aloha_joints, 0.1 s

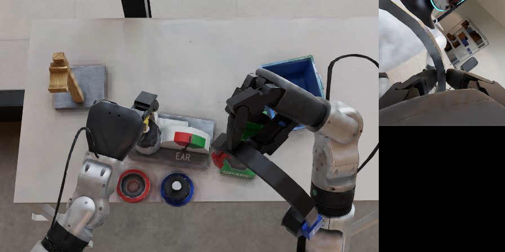R joints -47 -22 -12 -2 30 7 58, 242 -57 384, -72 69 -9, 38 50 78, 9, tips -23 79 126, -23 96 123, -56 47 56. L joints -28 29 -30 -6 51 18 3, 361 65 165, 44 -37 -82, 70 -43 57, 40, tips 12 54 126, 11 101 132, 44 34 51. Camera 39 1 1029, 34 -1 -94, -3 -100 0
[-0.482, 0.509, -0.525, -0.113, 0.889, 0.318, 0.050, 0.41, 0.012, 0.054, 0.126, 0.011, 0.101, 0.132, 0.044, 0.034, 0.051, -0.814, -0.389, -0.215, -0.029, 0.526, 0.124, 1.014, 0.10, -0.023, 0.079, 0.126, -0.023, 0.096, 0.123, -0.056, 0.047, 0.056]

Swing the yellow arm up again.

[-0.701, 0.500, -0.527, 0.006, 0.853, 0.349, -0.175, 0.38, 0.012, 0.054, 0.126, 0.011, 0.101, 0.132, 0.044, 0.034, 0.051, -0.814, -0.389, -0.215, -0.029, 0.526, 0.124, 1.014, 0.00, -0.023, 0.079, 0.126, -0.023, 0.097, 0.123, -0.056, 0.047, 0.056]
